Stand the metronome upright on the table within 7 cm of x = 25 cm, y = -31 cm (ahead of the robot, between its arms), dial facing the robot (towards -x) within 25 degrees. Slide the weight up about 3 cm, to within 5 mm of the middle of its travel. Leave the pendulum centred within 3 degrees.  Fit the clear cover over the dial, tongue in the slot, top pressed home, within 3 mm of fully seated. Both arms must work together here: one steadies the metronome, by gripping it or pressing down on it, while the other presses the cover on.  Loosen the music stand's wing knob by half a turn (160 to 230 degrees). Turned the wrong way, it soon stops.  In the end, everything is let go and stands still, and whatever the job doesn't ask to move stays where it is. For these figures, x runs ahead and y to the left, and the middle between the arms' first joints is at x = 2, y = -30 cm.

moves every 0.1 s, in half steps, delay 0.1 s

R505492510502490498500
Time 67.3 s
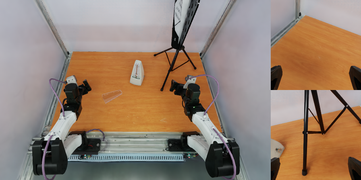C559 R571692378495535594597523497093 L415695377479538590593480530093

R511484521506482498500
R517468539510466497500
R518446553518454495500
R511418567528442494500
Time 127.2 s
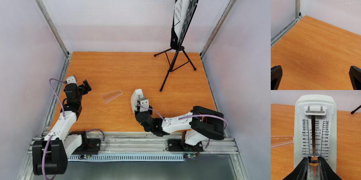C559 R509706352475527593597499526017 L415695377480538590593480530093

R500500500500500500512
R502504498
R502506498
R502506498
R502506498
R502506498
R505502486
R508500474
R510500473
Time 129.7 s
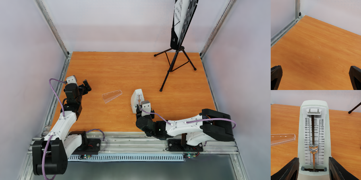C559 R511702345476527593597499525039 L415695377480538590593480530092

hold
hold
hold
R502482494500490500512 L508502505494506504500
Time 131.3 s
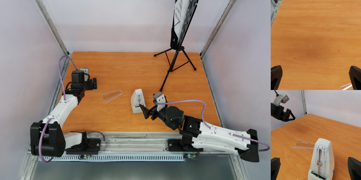C559 R517675339436523573576503565092 L427698384494564576600507502092

R468464464501424490500 L545532487458540525500
R469456460500422496500 L545532485460540523500
R469452456500420498500 L545532483460540523500
R469454454502420498500 L546534479460542521500
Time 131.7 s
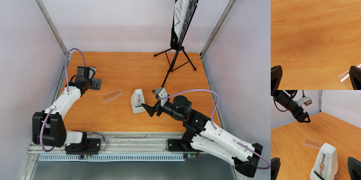C559 R517669339422526556559501581092 L434701385499576565597516483092

R469454452502420498500 L544534477460542521500
R473454452502420500500 L542534475460542521500
R477456454502428502500 L542534471460544521500
R483460457502434504500 L542536469459544519500
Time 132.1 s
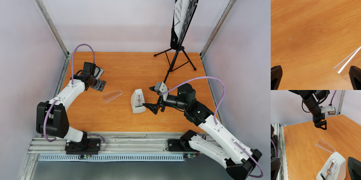C559 R515663337410528533534501594092 L440705384502586551590520462092

R487476459502450504500 L541538465459544519500
R490484465502464504500 L539538463459544517500
R494490472504474504500 L539536459459546517500
R495488480504482506500 L539536457459546515500
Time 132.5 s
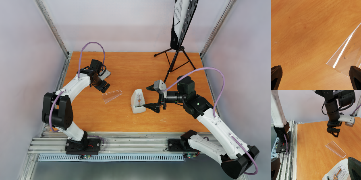C559 R514661334406529516517502598092 L446710383504593536579520442092

R497486486504486506500 L537534454459546515500
R497486490504488506500 L533534452461544513500
R497488492504490506500 L523526455467534512500
R496490496502492504500 L519522457469530510500
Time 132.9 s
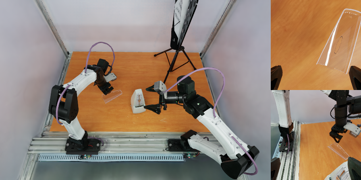C559 R514660333405528512513502599092 L452715380503598521564514425092

R496494498 L517516461473526508500
R498496502 L517514463473524508500
L515516463476522506500
L510512467477518506500
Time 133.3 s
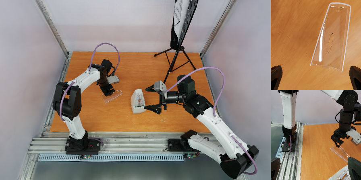C559 R513659332404527508509502600092 L455718378502599513555509417092

L508510466480518505500
L510510469477518506500
L512510467477518506500
L512508471480516505500
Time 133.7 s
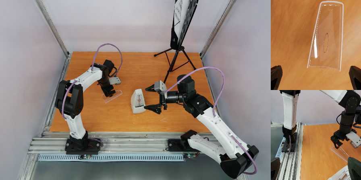C559 R513659332404527508509502600092 L456720377501600508549507413092

L506506468482512505500
L500502472486508503500
L500500474488504503500
L500500476488504503500
